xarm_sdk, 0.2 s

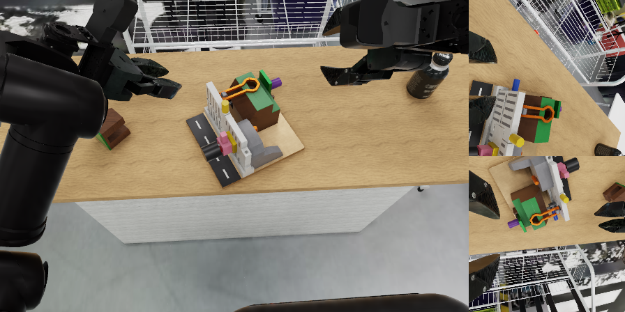R 536 -116 396, 57 39 -72, 80 -7 59, 50. L 591 156 274, 44 -53 -72, -79 -62 -3, 39. Camera 136 55 827, 45 -2 -89, -5 -100 0
right.set_servo_cartesian([536.3, -115.8, 395.9, 140.8, -21.0, 101.1])
right.set_gripper_position(451)
left.set_servo_cartesian([590.6, 156.0, 273.5, -177.9, -43.7, -53.3])
left.set_gripper_position(348)

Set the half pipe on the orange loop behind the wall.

right.set_servo_cartesian([536.2, -116.1, 395.8, 140.9, -20.9, 101.0])
right.set_gripper_position(454)
left.set_servo_cartesian([586.0, 218.4, 261.7, -178.8, -46.5, -45.1])
left.set_gripper_position(362)
